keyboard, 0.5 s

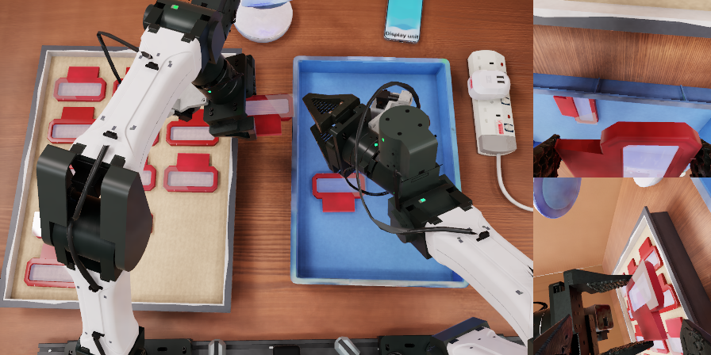R 65 703 319, -63 38 68, 23 92 -31, 63. L -33 747 341, 39 92 -7, 1 7 100, 70. Camera 888, -1 95 30, 100 1 0

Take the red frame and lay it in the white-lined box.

R> a1 q1 L> d7 s3 k2 e1 x16
